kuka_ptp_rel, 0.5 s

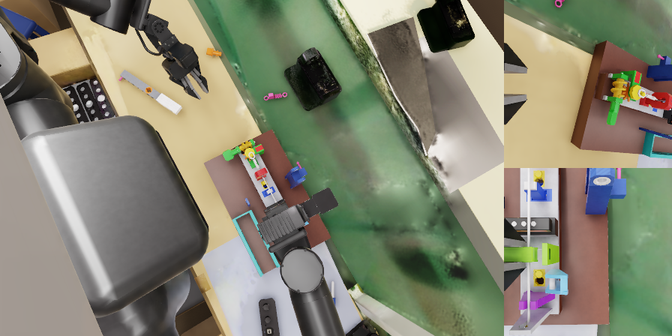R joints -43 -48 83 -126 -129 10 -83, 266 -101 152, 10 -1 -99, -3 -100 0, 16. L joints -86 98 -134 -113 28 -5 -32, 238 334 151, 16 -59 -79, -97 -26 0, 22. Camera 192 -67 973, 8 16 -98, 88 -48 0

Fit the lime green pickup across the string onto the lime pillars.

R: PTP_REL {A1 -5.31, A2 -0.10, A3 5.29, A4 0.53, A5 -1.79, A6 -2.19, A7 2.37}
R: GRIP(0.5)
L: GRIP(21.7)
